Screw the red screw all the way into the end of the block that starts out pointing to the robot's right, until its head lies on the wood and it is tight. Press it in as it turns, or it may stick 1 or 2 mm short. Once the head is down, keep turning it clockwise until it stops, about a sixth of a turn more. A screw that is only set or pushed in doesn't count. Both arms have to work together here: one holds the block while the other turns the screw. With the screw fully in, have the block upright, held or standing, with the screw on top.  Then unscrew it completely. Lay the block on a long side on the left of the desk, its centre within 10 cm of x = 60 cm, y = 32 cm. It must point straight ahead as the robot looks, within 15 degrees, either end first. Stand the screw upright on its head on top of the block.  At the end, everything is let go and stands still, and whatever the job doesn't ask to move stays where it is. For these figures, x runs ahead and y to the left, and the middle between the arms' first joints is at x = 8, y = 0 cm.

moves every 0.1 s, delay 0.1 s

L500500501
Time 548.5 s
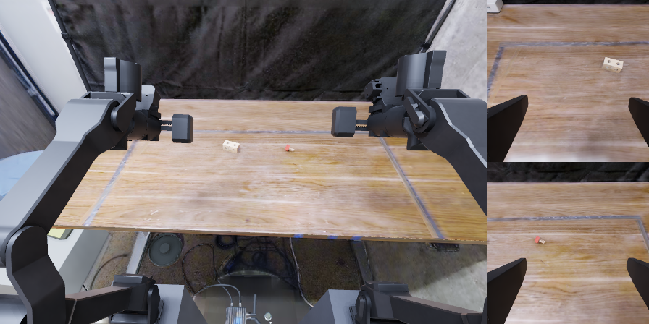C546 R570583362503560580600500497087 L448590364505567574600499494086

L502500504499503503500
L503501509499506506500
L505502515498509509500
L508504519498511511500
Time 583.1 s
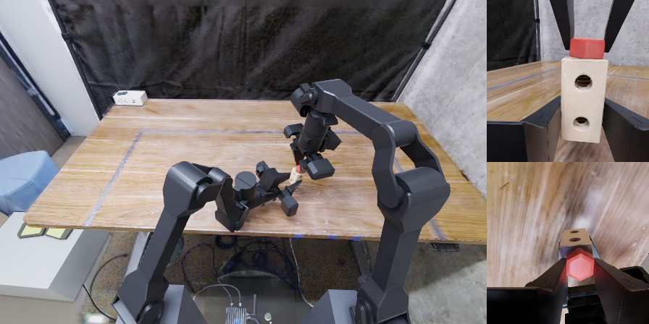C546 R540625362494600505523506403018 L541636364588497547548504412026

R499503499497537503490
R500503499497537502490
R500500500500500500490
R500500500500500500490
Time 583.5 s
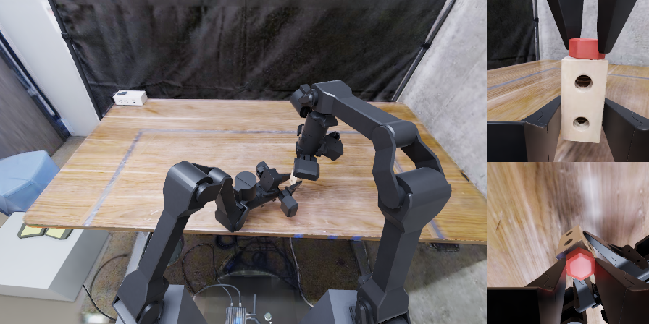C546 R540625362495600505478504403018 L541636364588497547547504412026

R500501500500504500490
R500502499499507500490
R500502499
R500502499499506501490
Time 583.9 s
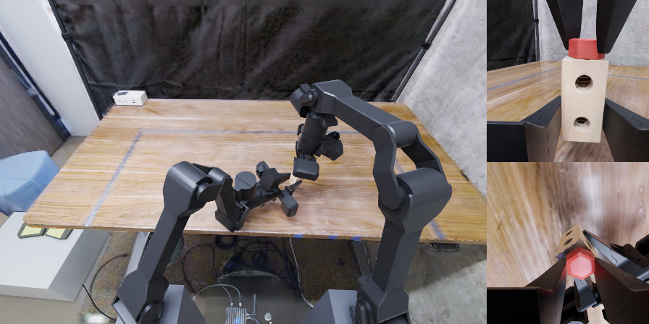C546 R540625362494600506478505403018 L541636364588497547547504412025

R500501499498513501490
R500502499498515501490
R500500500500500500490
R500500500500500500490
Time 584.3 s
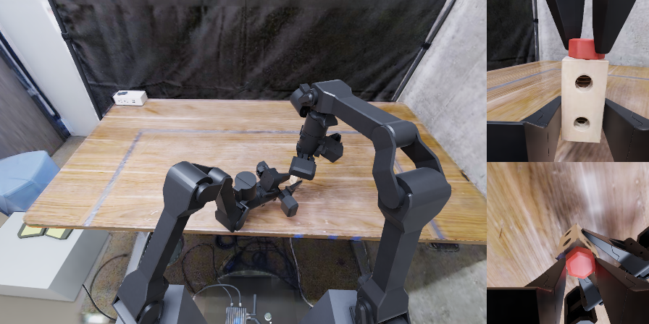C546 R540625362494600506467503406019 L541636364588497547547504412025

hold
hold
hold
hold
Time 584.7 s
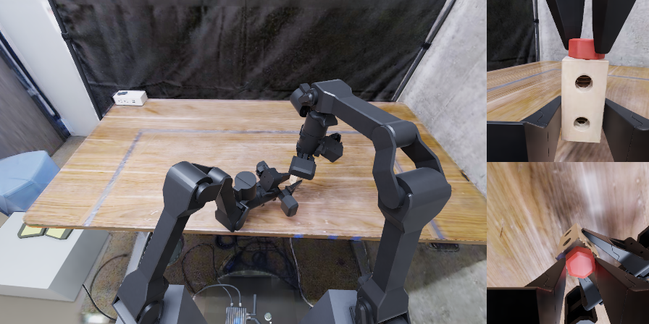C546 R540625362494600506467504406019 L541635364588496547547504412025

R501498499500495499490
R501494499500489499490
R500496499502469498490
R500499499503451496490 L499502500
R500501499503444495490 L499503500
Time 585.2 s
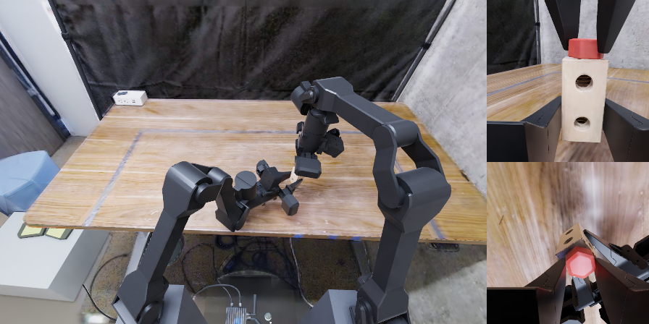C546 R540624362494600506494506400019 L541634364588495547548504412025

R500500499503444495490 L500502499
R500500499503445495490 L500503500
R500500500503444495490 L500502500
R501500500504444495490
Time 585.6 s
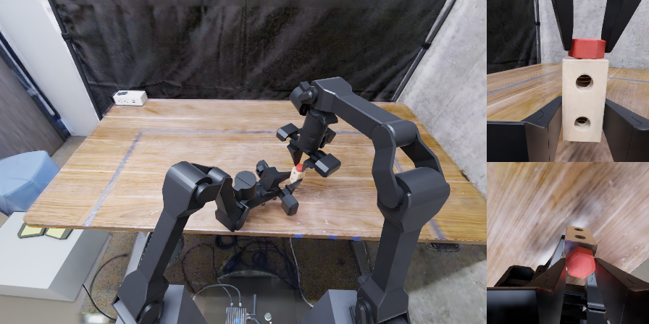C546 R540624362494600505567508426019 L541634364588495547548504412025

R501500500504444496490
R502497500503459496490
R501494500502474497490
R501492500501481498490
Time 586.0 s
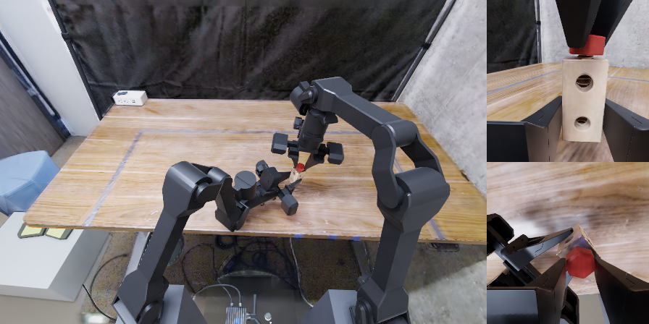C546 R540623362494600506598507484019 L541634364588495548548504412025

R501491500502481499490
R502488499502480499490 L500502499
R502487499502480498490 L499503500
R502483499502484498490 L500503500
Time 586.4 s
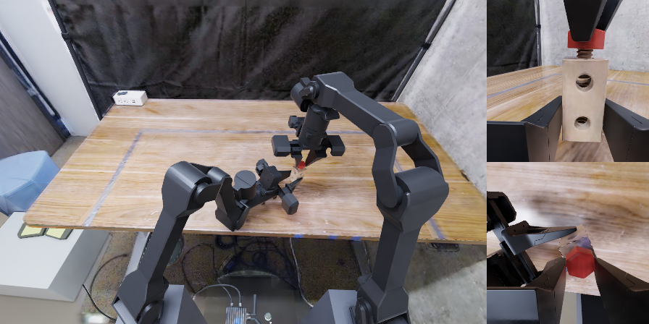C546 R540620362494600506599505510019 L541634364588494548548504412025

R501482499501488499490
R500488499500494500490
R501496499
hold
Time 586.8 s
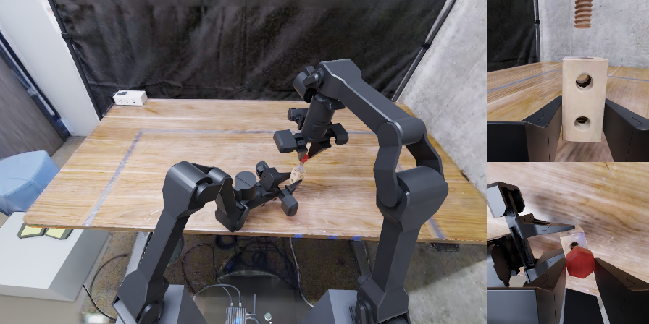C546 R541614362495600507597503525019 L541635364588496547547504412025

hold
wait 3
R497493499508500503490 L489494503495496505490
R495485499515499507490 L479488507489493510490
R494480500519499509490 L473484509486491512490
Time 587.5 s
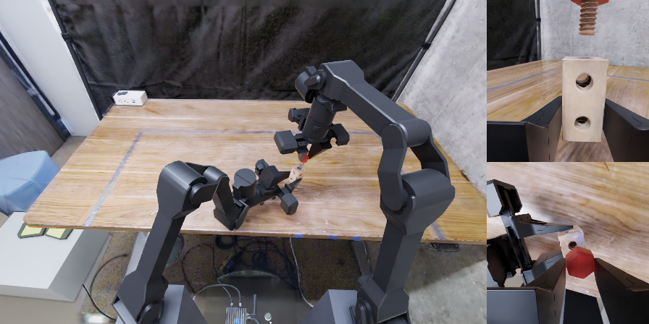C546 R541613361492599513597504525019 L539633364587501550550502413025

R493480499519498508490 L473485508486491513490
R494480499519498508490 L473485508486491513490
R494480500518498508490 L473485508486491513490
R494480499518498508490 L473485508486491513490
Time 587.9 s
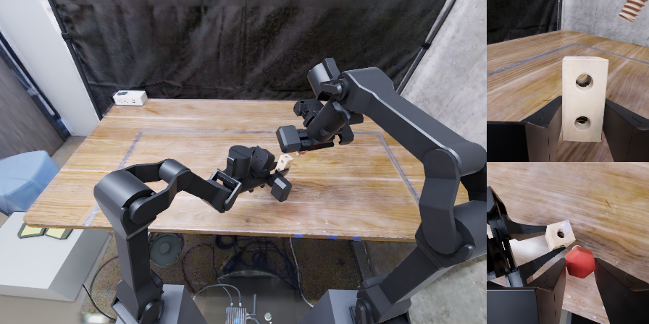C546 R538605361480590538595509529019 L528626368578527557560496420025

R494480499519497507490 L473484508486491513490
R493480499519497507490 L473484508486492513490
R494480499519497508490 L474484508486492513490
R494480498519497508490 L474484508486492513490
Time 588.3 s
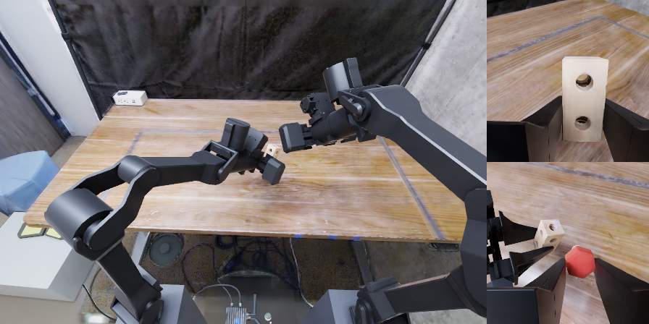C546 R536597361470575559593510535019 L518620371563551558570494429025

R494479498519497507490 L473484507485492513490
R494479499519497507490 L473484507485492513490
R494479499519497507490 L473484507486493513490
R496487499511498504490 L484491504492496508490
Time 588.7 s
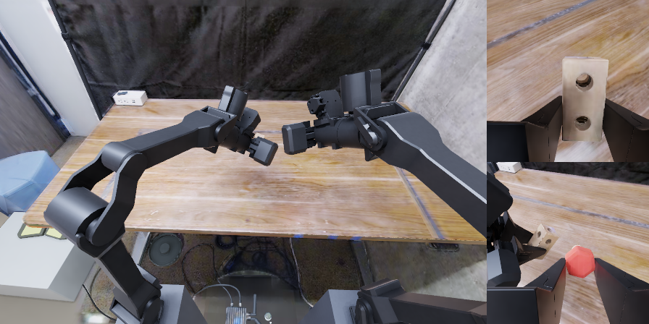C546 R533588361460554574591510541019 L507613374546572552578494438025

R499495500504499501490 L494498501497499503490
hold
hold
hold
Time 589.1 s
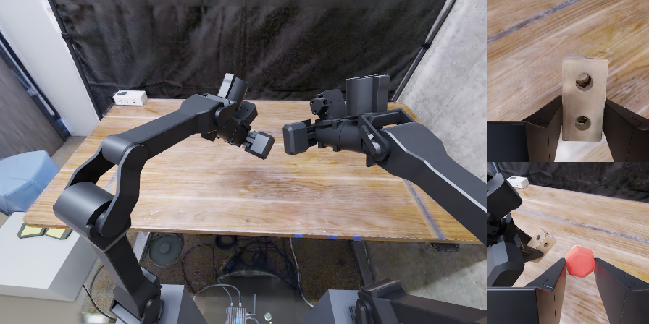C546 R533586361458548577590509543019 L504611375541577549580495440025

L496503505499498501490
L483510516496494503490
L463521530491489506490
L443530540487484509490
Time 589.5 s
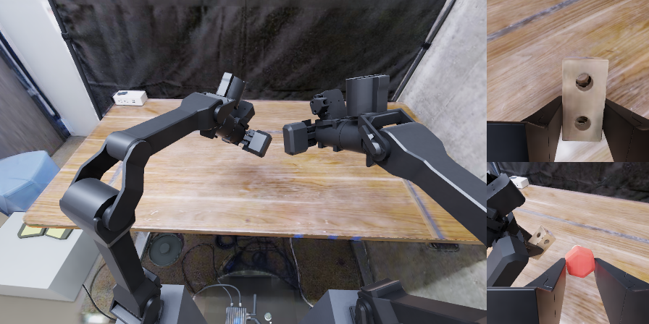C546 R533586361458548577590509543019 L500614379537580548583495444025

L427538542484480511490
L414543538481479511490
L407546529480478510490
L405546518479479509490
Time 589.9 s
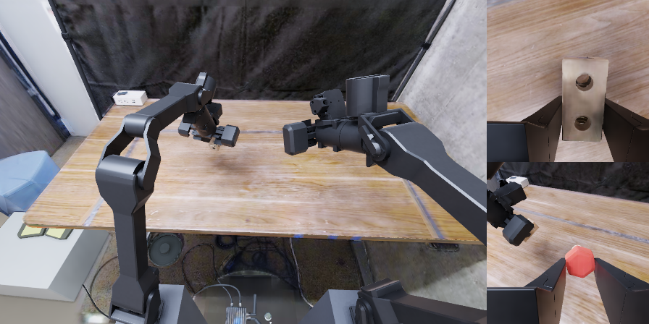C546 R533586361458548577590509543019 L470629395513593535595498470025

L411543508480481507490
L422537499483484505490
L440530494486488503490
L465518494491493502490
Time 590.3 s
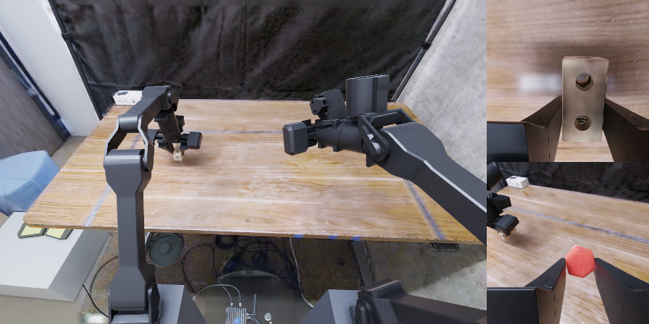C546 R533586361458548577590509543019 L437645397498599511600502494025

L486507497497497501490
L498501500
hold
hold
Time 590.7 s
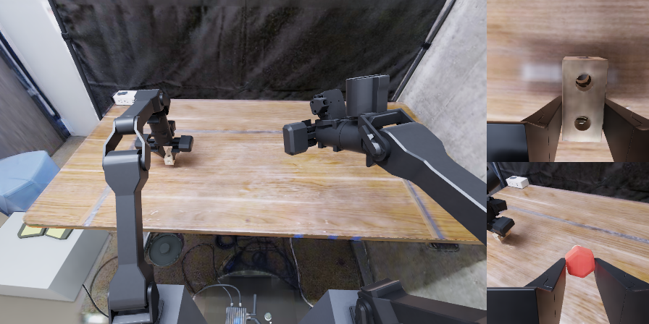C546 R533586361458548577590509543019 L431648396497600506600503498025

hold
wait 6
R500500500507499502490 L501502500
R499498500514499505490 L501505499
R499500500510499504490 L500504499
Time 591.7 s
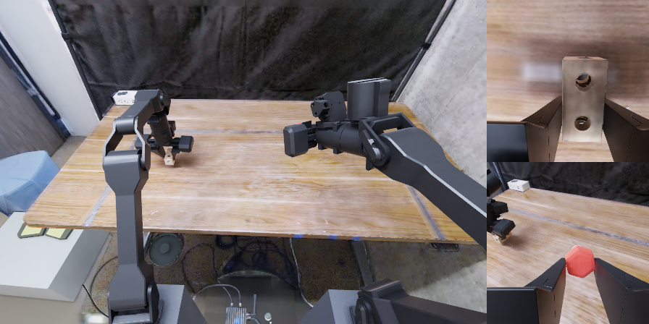C546 R533586361457542580589508544019 L431649396497600506600503498025

R500499500510499503490 L500503500
R500497500513499504490 L500503501
R500499501511499503490 L500502500
R500499500511499503490 L500503500
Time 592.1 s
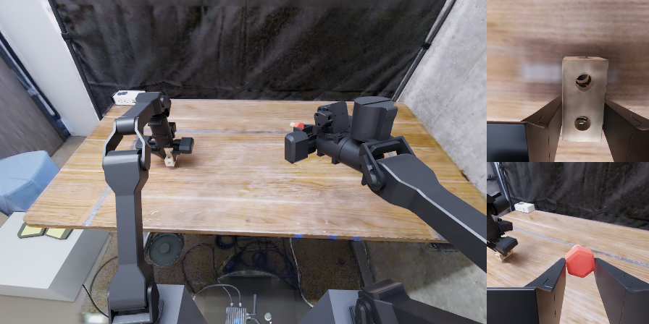C546 R532586361453526585588506547019 L431650396497600506600503498025

R500499500513499503490 L500504500
R500499500512499503490 L500504500
R501498500512499503490 L500504500
R501499500513499503490 L500503500
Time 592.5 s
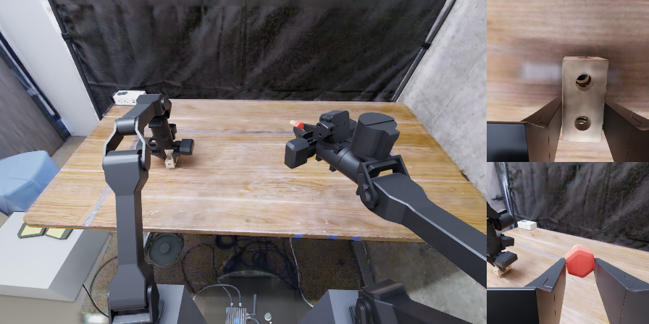C546 R532585361451511587587502549019 L431652395497600506600503498025

R500500500511499503490 L500503500
R500499500512499503490 L500504500
R500500500514499503490 L500503501
R500500500511499502490 L500503500
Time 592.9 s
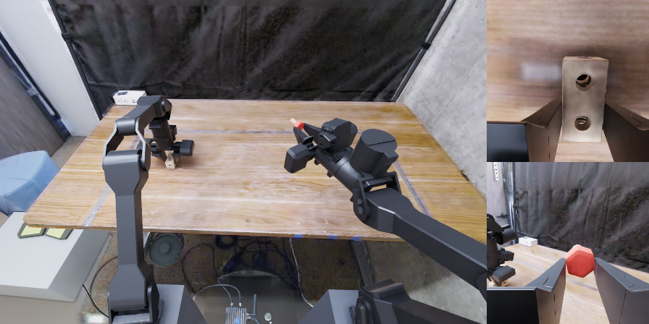C546 R532585361450493586587497550019 L431653396497600506600503498025

R500498499512499502490 L500502500
R500499500515499502490 L500502500
R500499499518499503490
R500499499519499503490
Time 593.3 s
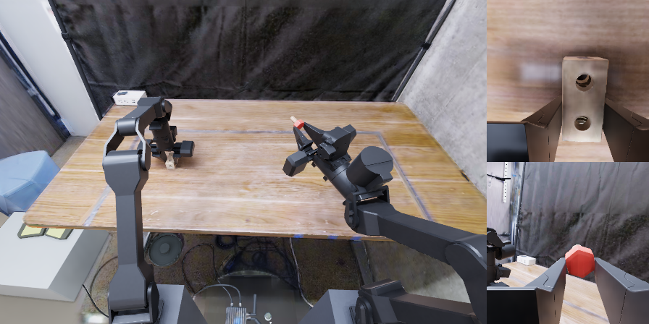C546 R532584361449475582586490550019 L431654396497600506600503498025

R500500499511499502490 L500500500500500500528
R501501500503500501490 L500501500499500500528
R500501501 L500501500499500500526
L500499500500500500505
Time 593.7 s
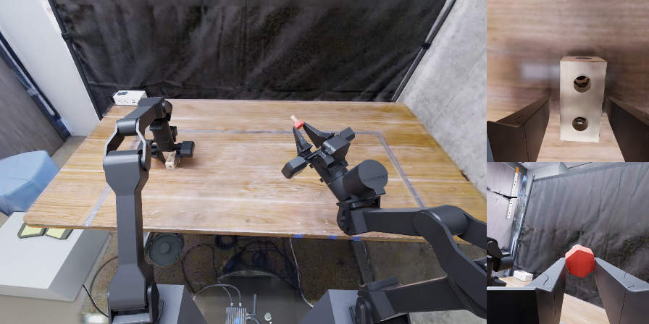C546 R532584361449463578586485549019 L431654395497600505600503498050

L499498501
hold
hold
hold
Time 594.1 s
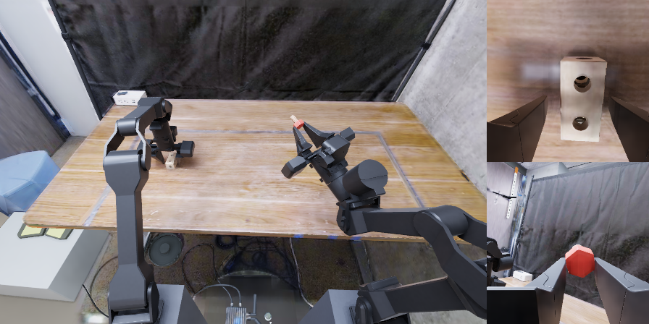C546 R532584361449463578586485549019 L431654396497600506600504498052

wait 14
L508479496504497498500
L514458492508493496500
L529455488512492494500
L539464486513494493500
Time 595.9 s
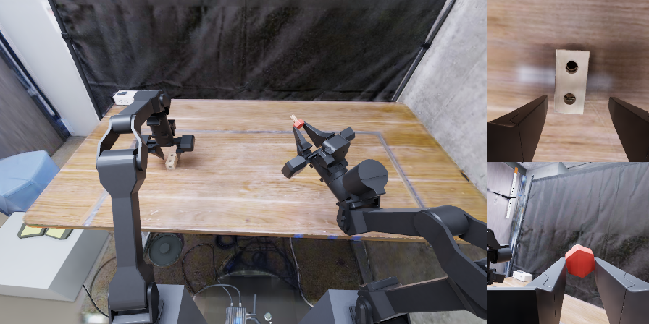C546 R532584361449463578586485549019 L435643394499599513600501504052

L546470484512496492500
L546469484511496491500
L546468484511496489500
L545468485510497488500
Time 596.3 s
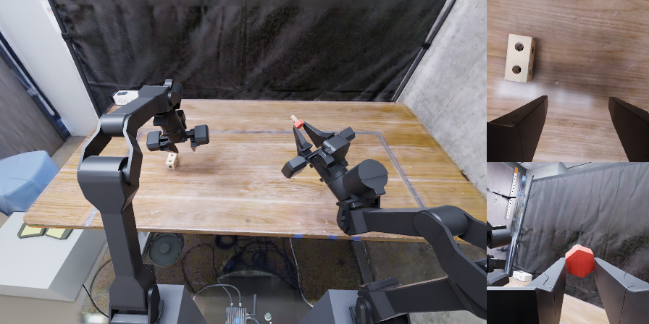C546 R532584361449463578586485549019 L452630388508595529599488510052

L545468484509498488500
L546468484509499487500
L546469484508499486495
L546469484507500486495
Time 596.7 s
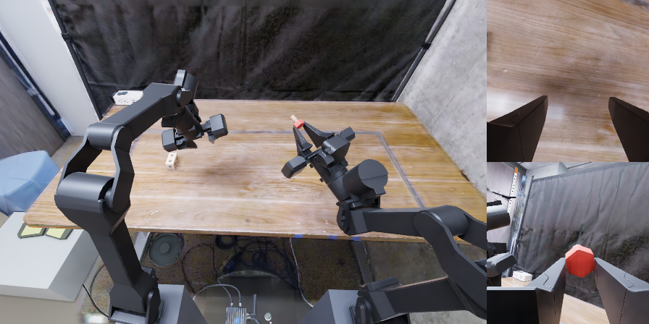C546 R532584361449463578586485549019 L471617382523588542595471511050

L545468484506501485500
L546468483505501485500
L547468483504502484500
L545468483504502484500
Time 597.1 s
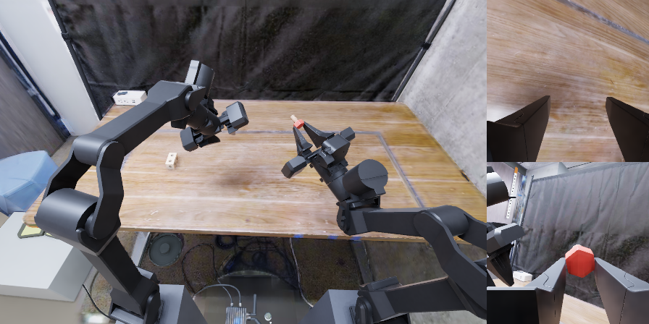C546 R532584361449463578586485549019 L489605376540578549587451507047

L545468483503503483500
L545467483502504483500
L546467483500505483500
L546467484500505483500
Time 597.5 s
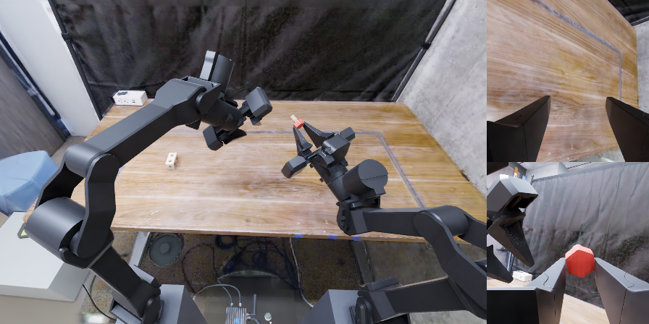C546 R532584361449463578586485549019 L507592370558565550574433503047

L546467483499506483500
L546468483498506484500
L527480489499504490500
L509494497499501497500
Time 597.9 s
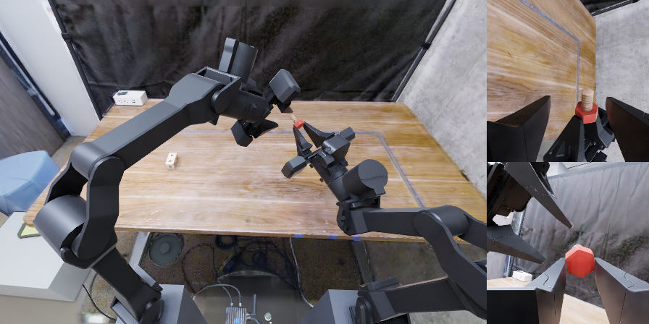C546 R532584361449463578586485549019 L525580363574551544557418499047

L499502501
hold
hold
hold
